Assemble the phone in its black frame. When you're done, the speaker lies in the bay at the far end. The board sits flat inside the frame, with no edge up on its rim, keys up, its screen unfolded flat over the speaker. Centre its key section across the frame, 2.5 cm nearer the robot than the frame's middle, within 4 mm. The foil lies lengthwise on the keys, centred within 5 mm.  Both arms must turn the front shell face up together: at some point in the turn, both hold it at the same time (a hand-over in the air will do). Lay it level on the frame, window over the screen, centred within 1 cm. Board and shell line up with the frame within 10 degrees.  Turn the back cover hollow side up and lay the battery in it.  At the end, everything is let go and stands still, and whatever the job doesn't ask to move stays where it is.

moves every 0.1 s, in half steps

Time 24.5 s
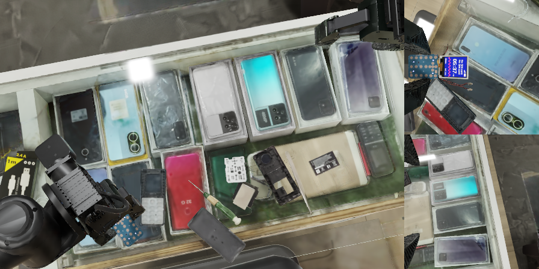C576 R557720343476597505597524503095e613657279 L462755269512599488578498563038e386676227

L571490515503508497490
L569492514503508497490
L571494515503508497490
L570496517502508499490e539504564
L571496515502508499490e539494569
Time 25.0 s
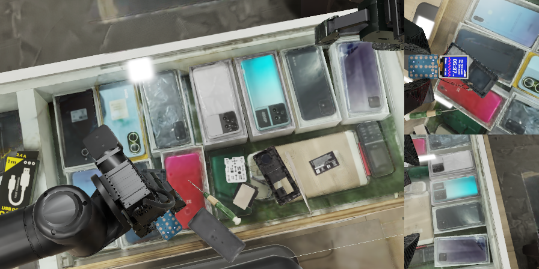C576 R557720343476597505597524503095e613657279 L479754271514598489581495559038e394681239

L568494518504508499490
L566494516502506499490
L569494514501506498490
L572494515503508497490e550488559
L568494516503508497490e548478559
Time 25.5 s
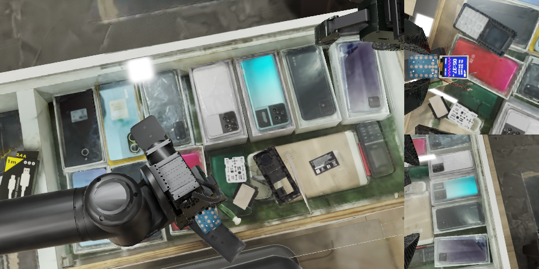C576 R557720343476597505597524503095e613657279 L497753274516598489584492554038e407682253

L563494519504508499490
L566496518502506499490
L563496513502506499490
L539496510e534476534
L531496508500504500490e527470532
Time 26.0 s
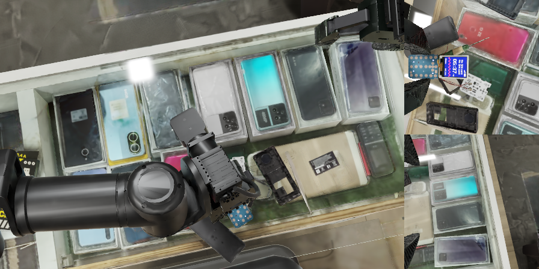C576 R557720343476597505597524503095e613657279 L512753277517598490586490549038e419680262

L527494514
L530494510502504499490
L524496504
L519498505
L517498505
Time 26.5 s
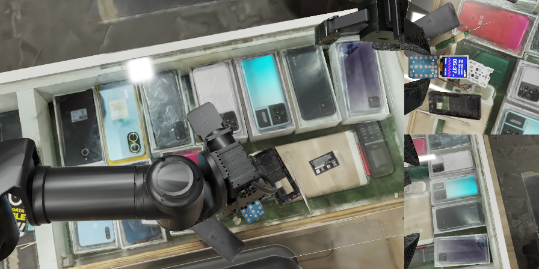C576 R557720343476597505597524503095e613657279 L518752279517598490588489547038e425679266

L515498504500502500490e513488512
L516496502e513486512
L515494506
L511496505502502499490
L505498503
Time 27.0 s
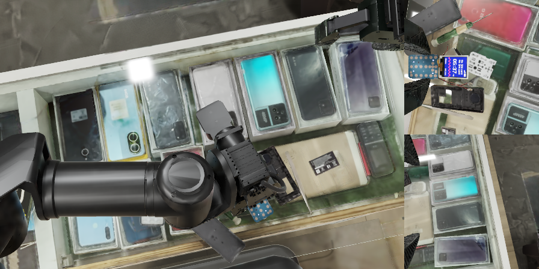C576 R557720343476597505597524503095e613657279 L522752280518598490588489546038e428677268

hold
hold
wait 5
L524506517
L549514534
L541510524
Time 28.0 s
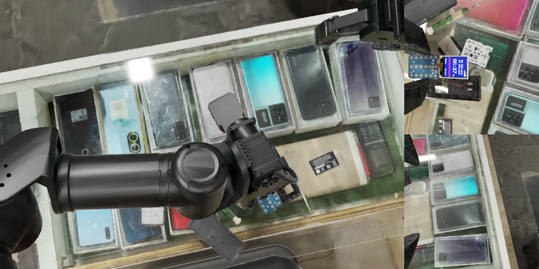C576 R557720343476597505597524503095e613657279 L527754284517598491588488546038e434678270

L532514519
L534520520
L535520518
L528518512e535518495
L517512507e522518494
